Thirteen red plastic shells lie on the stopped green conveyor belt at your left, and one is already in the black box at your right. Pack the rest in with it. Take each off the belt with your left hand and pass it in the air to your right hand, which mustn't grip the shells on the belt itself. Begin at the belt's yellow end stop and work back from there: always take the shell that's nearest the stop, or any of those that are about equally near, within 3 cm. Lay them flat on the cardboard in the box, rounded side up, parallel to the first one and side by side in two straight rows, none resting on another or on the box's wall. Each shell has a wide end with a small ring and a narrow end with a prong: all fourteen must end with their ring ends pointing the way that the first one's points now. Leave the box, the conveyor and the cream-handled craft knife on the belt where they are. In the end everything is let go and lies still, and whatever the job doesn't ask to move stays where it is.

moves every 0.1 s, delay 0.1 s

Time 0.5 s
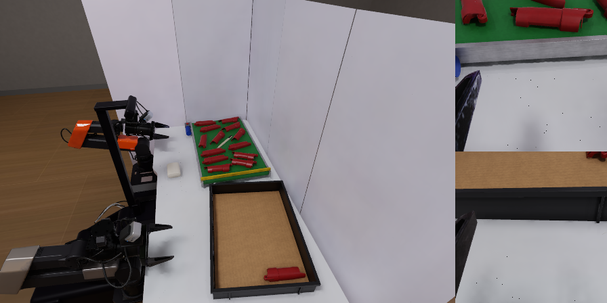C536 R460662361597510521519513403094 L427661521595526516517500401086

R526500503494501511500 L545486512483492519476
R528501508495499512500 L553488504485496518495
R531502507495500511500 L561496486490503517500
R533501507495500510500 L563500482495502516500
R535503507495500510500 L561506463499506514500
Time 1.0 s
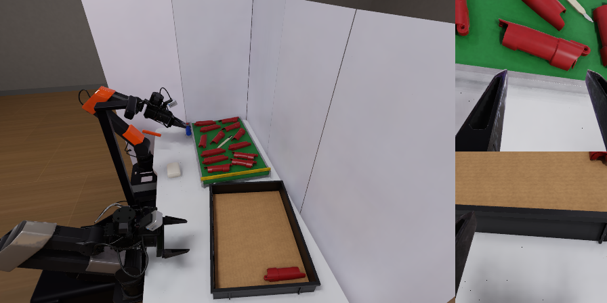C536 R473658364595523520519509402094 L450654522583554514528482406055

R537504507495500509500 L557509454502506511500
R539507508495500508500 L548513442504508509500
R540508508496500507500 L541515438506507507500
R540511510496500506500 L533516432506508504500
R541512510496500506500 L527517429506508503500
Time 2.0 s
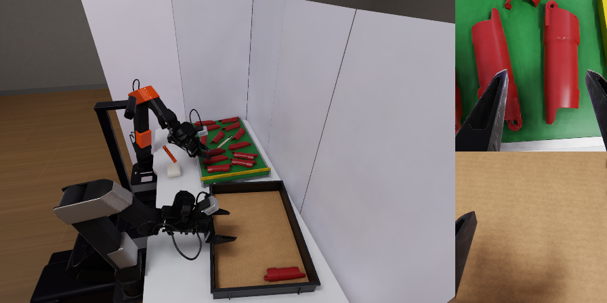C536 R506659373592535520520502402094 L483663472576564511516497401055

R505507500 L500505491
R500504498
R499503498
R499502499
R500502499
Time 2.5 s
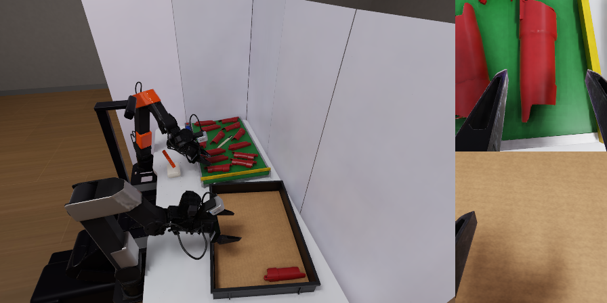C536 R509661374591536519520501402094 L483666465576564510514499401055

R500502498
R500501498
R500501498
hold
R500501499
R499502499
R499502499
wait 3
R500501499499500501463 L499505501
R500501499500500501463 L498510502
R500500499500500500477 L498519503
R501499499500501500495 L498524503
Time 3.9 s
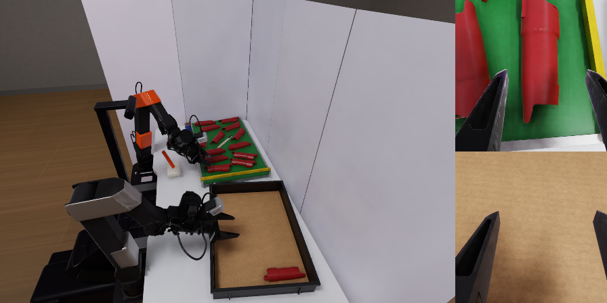C536 R509662374591538519520500402060 L483668466577563510514499401055

L498526502
L498527501
L499522501
L498519501
L499513500
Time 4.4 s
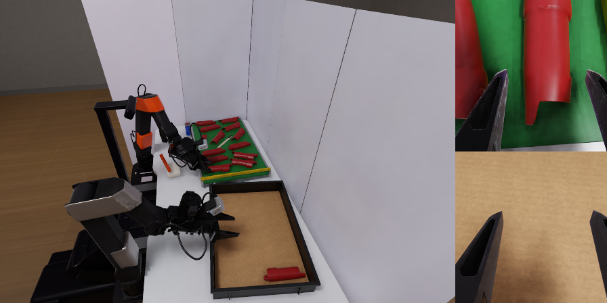C536 R509662374591538519520500402058 L483677467577563511515499401055

L499510500
L499505500500500501460
L499504500500500501460
L499503499500500501461
L499503499500501501465
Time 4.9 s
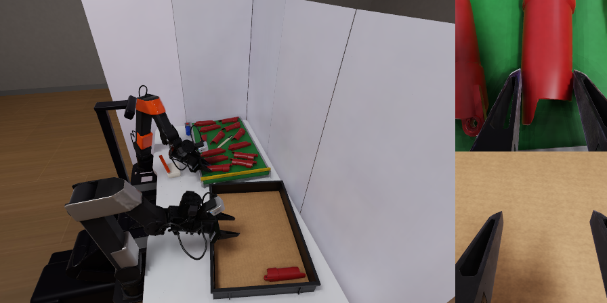C536 R509662374591538519520500402058 L483680467577563511516499401036

L499498500500501501465
L499494499500501501465
L498486499
L499477499
R497499503499497501500 L500474494499508499490
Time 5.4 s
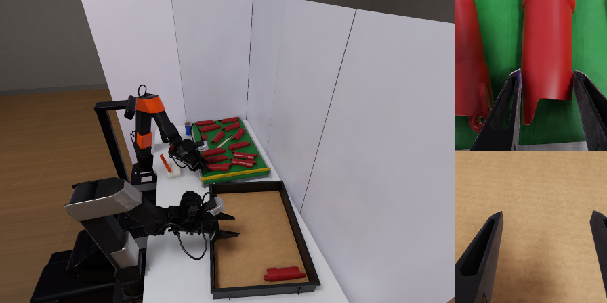C536 R509662374591538519520500402058 L482678467575565512515501401036

R495499506498495501500 L499477490499515499490
R490495513495489503500 L496483488499522499490
R485494519492484506500 L494487487499527499490
R481488525491480506500 L493491488499528499490
R478486529490477506500 L493493488499528499490
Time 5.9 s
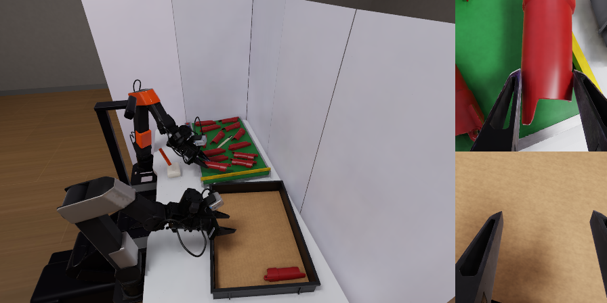C536 R505663379583548529537493407058 L481669460575564483478500402036

R476486530490476507500 L494494489499528500490
R476487531490475508500 L494495488499528500490
R476489532489474509500 L495495489499527499490
R476490533489474509500 L495495488499527499490
R476493535489474510500 L496495488500527500490
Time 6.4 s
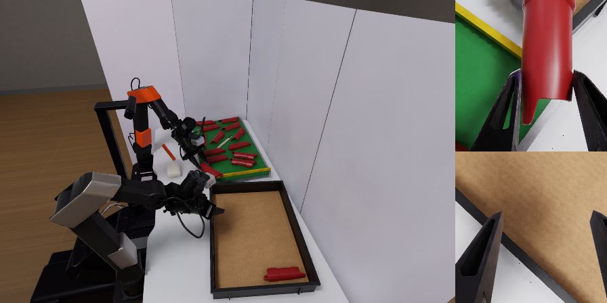C536 R492658393556567548574485434058 L476666453556564447431500428036

R476495536488474511500 L496497487500528500490
R476497536487473511500 L497498487500528500490
R475498537487473511500 L497499487500528500490
R476501537488475511500 L498499487500526501490
R478503537489476511500 L498500488500523501490
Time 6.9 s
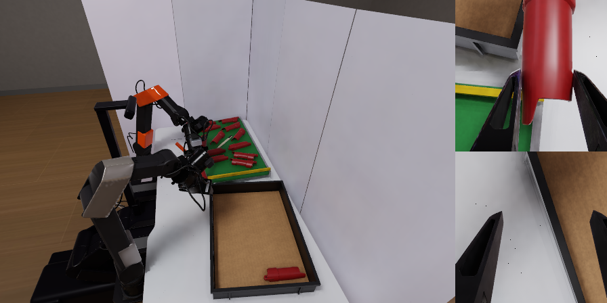C536 R479655408521585548596490476058 L472665446522564426404501473036

R482509534491480509500 L500500491499518501490
R486513532492484508500 L501500493499514501490
R491511518495491505500 L501500496500507500490
R498506508498497502500 L501499497
R500502501 L499500498
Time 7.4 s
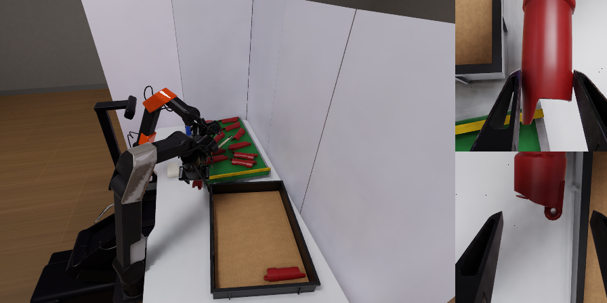C536 R472657420500592539600499501058 L472665443502564423400500497036

R500501500 L499499498
hold
hold
R498505504501500500500
R496509507501502500500
R495513510
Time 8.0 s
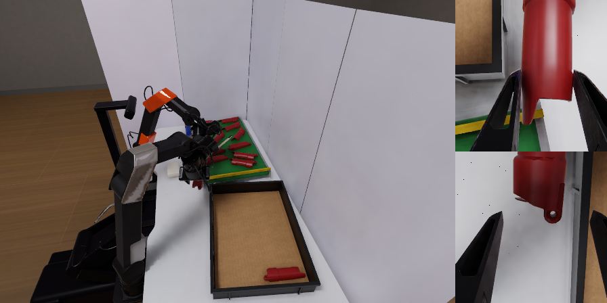C536 R472658421500592540600500501058 L472665443502564423400500497036

R496515512501501500500
R497515511
R497514509
R498511507
R499508505
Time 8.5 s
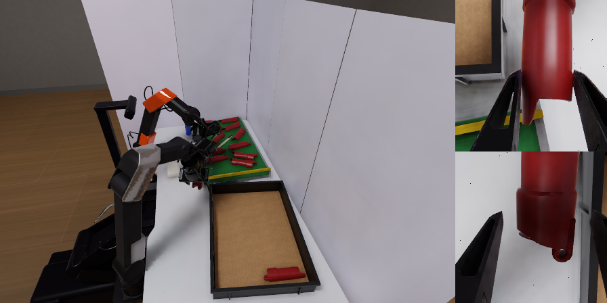C536 R471664426501591541600499499058 L472665443502564423400500497036

R499505502499500500460
R499503501500500500460
R499501501500500500460
R499501501500500500461
R499501501500500500461 L500499500500500500521
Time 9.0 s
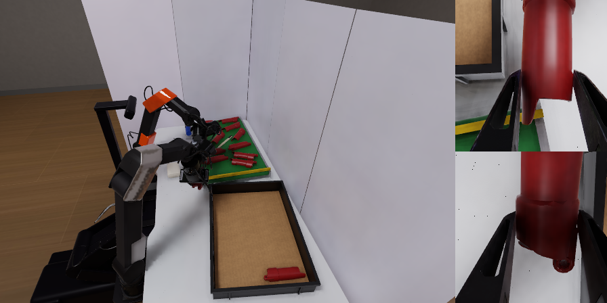C536 R471666427501591541600499499040 L472665443502564423400500497036

R499501501500500501461 L500499501500500500521
R499501500 L500496504500500500517
R500502499 L500494506
R500503498 L501487513
R499504497 L502481520
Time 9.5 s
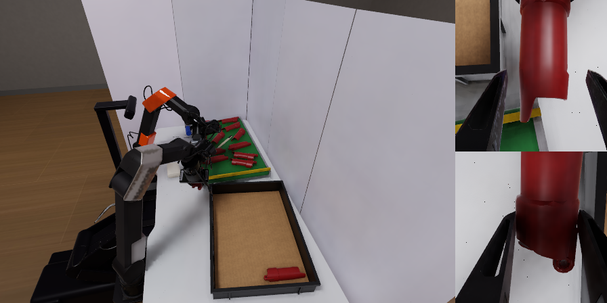C536 R471666426501591540600500499040 L471663444501564423400500498056

R504497485500505500490 L508481523500495500500
R509490472500511500490 L512484524500491500500
R515487458501519499490 L518491526501484500500
R519489449501525499490 L524495527501478501500
R521492443501528499490 L525500526501476501500
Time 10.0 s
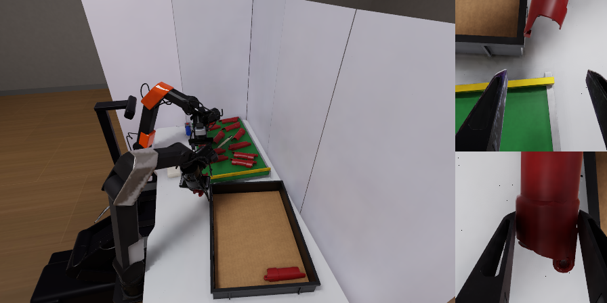C536 R475665415506592539598501482040 L476656454513564424402500482056

R523494443501529498490 L525504524501476501500
R523497443501530498490 L524507522501476501500
R522499444501530499490 L524508522501477500500
R522502444500530499490 L524509521501477501500
R523504444500530499490 L525510521501476501500
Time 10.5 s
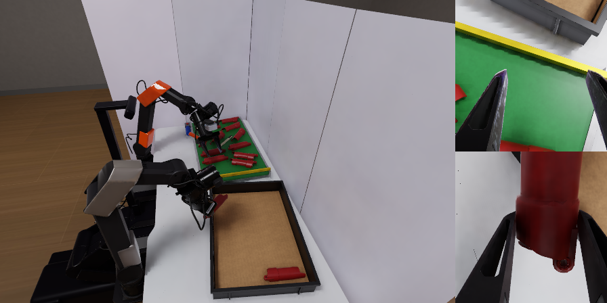C536 R485665388524592532579501438040 L490657465543565437418499443056

R522507444500530500490 L525511519502476501500
R522509444500530500490 L524514518502477502500
R521514445500529500490 L524515517501477501500
R521518445500529501490 L524519516501477502500
R518525449500527502490 L522521514501479503500
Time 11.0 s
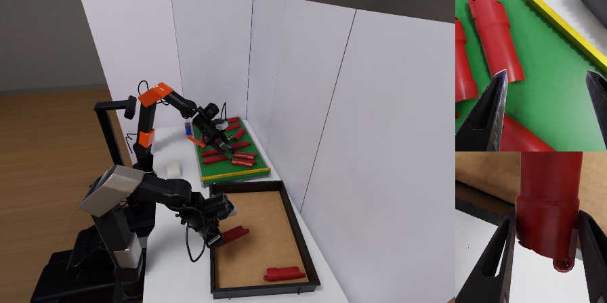C536 R496668363537591517540500408040 L503660475566565463451500413056

R517529454500525501490 L521521512501481502500
R509533468500517502490 L517523508501485501500
R504534479500510503490 L512525504501489501500
R500522491500505502490 L506517502501495502500
R499509498 L501509502
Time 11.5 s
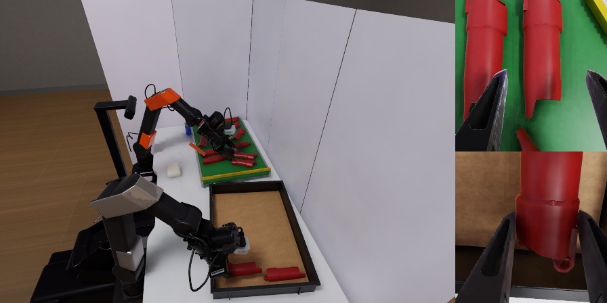C536 R502680347540591505512500401040 L511668480573566482477499403056

R500500500 L500503502
hold
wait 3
R500503500500499500490 L500505501
R500507500 L500510499
R500512500501499499490 L500516499500501500500
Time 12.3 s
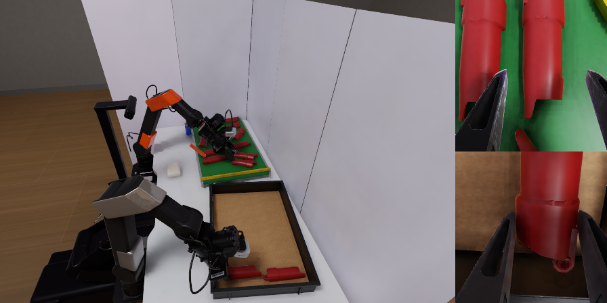C536 R502683346539592504510500400040 L512671480572567483477500403056

R498515501 L499522500
R497516500 L498524501
R498514500 L498521500
R498510500 L499515501
R499508500 L499511501
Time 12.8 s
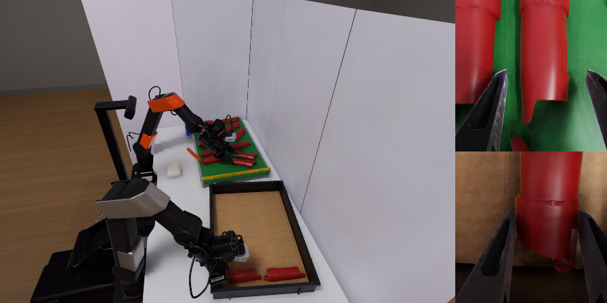C536 R502688346540591504510500401040 L512678479572567483477500403056

R500505500500499501514 L499507501500500501460
R499503500500499501508 L499504501500500501460
R499502501500500501506 L499504501500500501460
R499502501 L499504501500500501466
R499497501 L499499501500500501466
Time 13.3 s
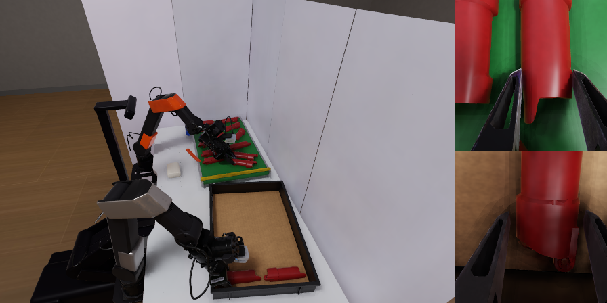C536 R502689346540592504511500401048 L512679479572567482477500403036

R499493500 L499495501500500501466
R501484500 L499486501
R501477500 L500478501
R498471508501493498509 L496472493500505498490
R494468516502487497509 L492472485500511498490
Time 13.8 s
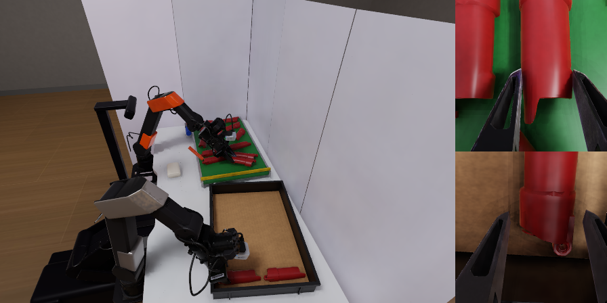C536 R501684346538592505512501401050 L511675479570569482475500403036

R488467528503479496505 L483479474500518499490
R485468537503473495500 L477483465499524499490
R482471542503471495500 L473489461499526500490
R481474544504470495500 L473492463500526500490
R480477544504469496500 L474495462500526500490
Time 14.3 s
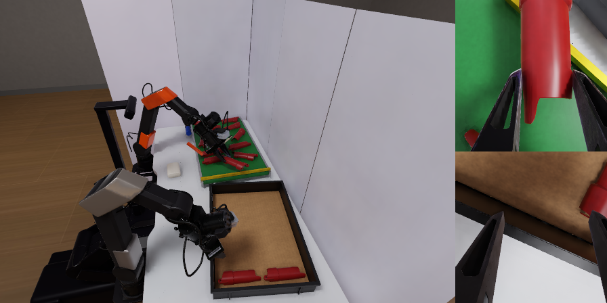C536 R495670362536590526551504414056 L501667465560568457441500419036

R480479544503469496500 L474495462500526500490
R480481545504469496500 L474496462500526500490
R480483546504468497500 L474497462500526500490
R479485545504469497500 L474501461500526501490
R479486546504469497500 L474502461500526501490
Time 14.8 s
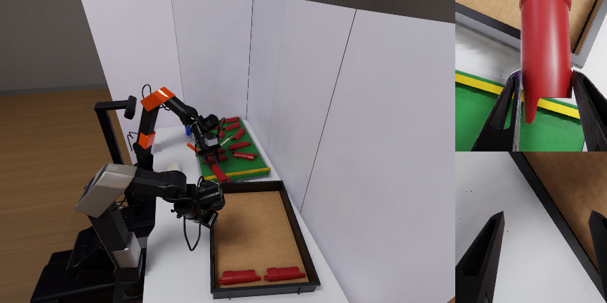C536 R486661381524586546586503449056 L489664448537567436413501451036

R480491545503470498500 L476502463500524500490
R482494543503472498500 L478502466500523500490
R485501538502477499500 L481502471500519501490
R487506533502482500500 L484503475500515501490
R492506519501490501500 L492502486500508500490
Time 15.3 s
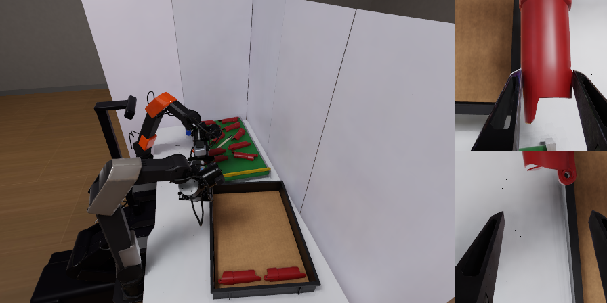C536 R476656402503582557600500496056 L476664430506568427400501493036

R497503507500496501500 L499501496
R499501502
hold
hold
hold
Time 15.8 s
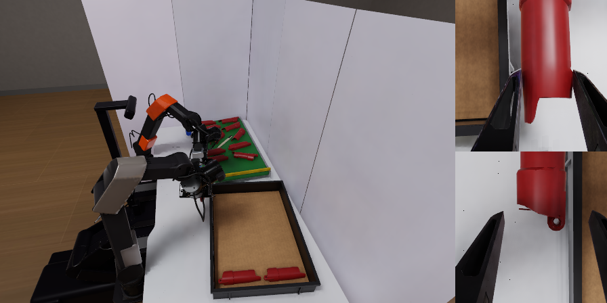C536 R475657406499582557600500502056 L474664428502568426400501498036

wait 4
R499504503
R498507506501500499500
R498512508
R498515509
R498514509
R498513508
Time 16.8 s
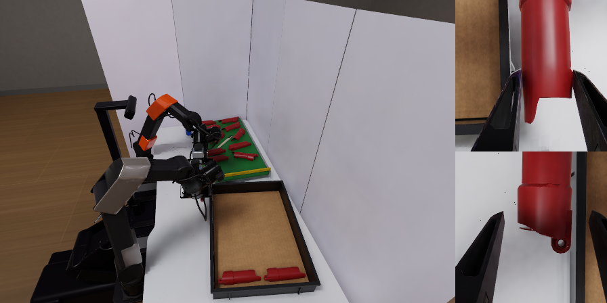C536 R475661409499581559600499503056 L475665428502568426400501498036

R498510506
R499507503
R500504501499500500460
R500502500499500499460
R500501500500500500460
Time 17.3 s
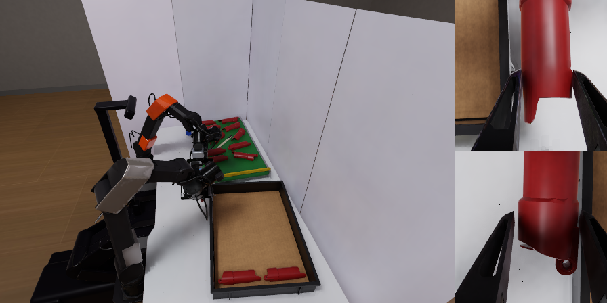C536 R475665412499581559600499504041 L474665428502568426400501498036

R500501500500500500461
R500501499500501500461 L500500500500500500522
R500501499500501500461 L500499500500500500522
L499496503500500500518
R500501499 L499493506
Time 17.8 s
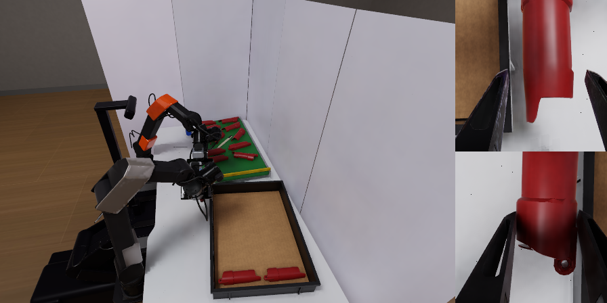C536 R474665412499581559600499504040 L474665428502568426400501498055

R500502497 L499487513
R501503496 L500479518
R511502486500507500490 L505478526499495499500
R522501475500514500490 L510481530499490499500
R536501466500524500490 L517488540499482500500
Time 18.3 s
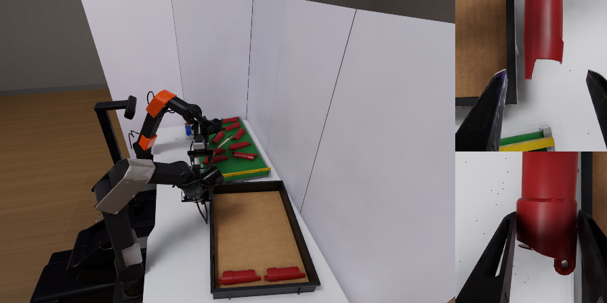C536 R477667409501581558600499499040 L476658436505568426400501494056

R545502461500530500490 L524495546499477499500
R548503459500532499490 L527501549500474499500
R549505459499533500490 L527503547500473500500
R548507460499533500490 L527506545499473499500
R548508461500532501490 L528507545499472499500
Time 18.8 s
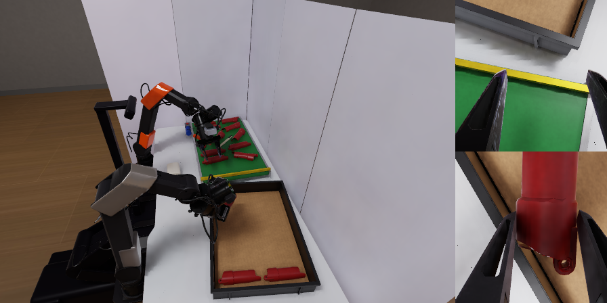C536 R498668392530581550587499450040 L489657457535566434411501454056

R548509462500531501490 L527510545500472500500
R549510462500532501490 L527511544500473499500
R548512463500532500490 L527513542499473499500
R548514463499531501490 L527515542499473500500
R544518466500529501490 L526517538499475500500
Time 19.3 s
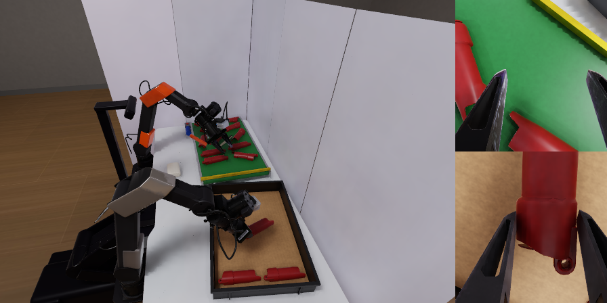C536 R521672374552581527546500411040 L504661479564564458445501416056

R542521469500527501490 L524521535500477500500
R531527475499520502490 L518526528500482501500
R524530480499515502490 L513528522500486501500
R511521489500508502490 L505519511500493501500
R504509496 L499507501
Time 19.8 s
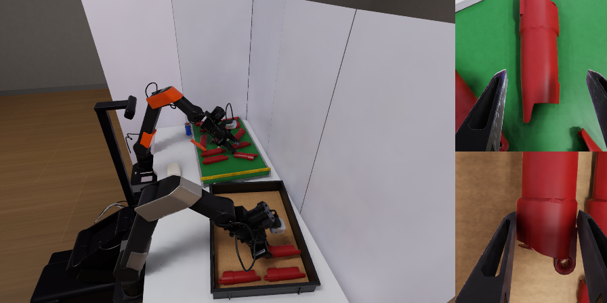C536 R537681362557582507511500401040 L515670493575563481475500403056

L498500499
R502498499 L499498499
R501498499
R501498499
R501499498
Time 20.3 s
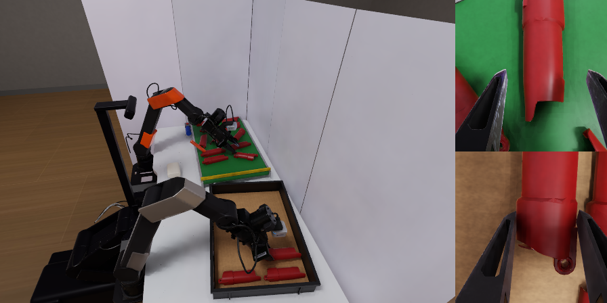C536 R537683362556582506511500401040 L515671494575564481476500403056

R501499498
R501499499
R501498499
R501498499
R501498498
R500499498
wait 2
R501501499 L500505499
R501504499 L499510498
R500509499 L499517498
